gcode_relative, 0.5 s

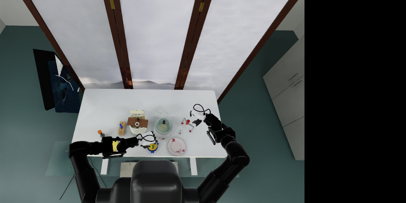R 486 -300 195, -10 49 -87, 98 20 0, 41, tips -53 122 179, -56 183 195, -58 128 143, -77 133 132, -96 140 122. L 320 -23 129, -23 -27 -94, 46 -88 14, 30, tips 38 113 198, 41 178 210, 43 126 150, 65 130 145, 85 133 139. Camera 22 -6 1269, 49 -1 -87, 0 -100 1

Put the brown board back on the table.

T1 G91 G1 X0.0 Y0.0 Z0.0 A0.0 B0.0 C0.0 S47.2
T2 G91 G1 X47.0 Y30.0 Z24.3 A14.4 B-18.2 C-6.8 S37.2
T2 M100 (thumb) -0.1 -0.9 0.1
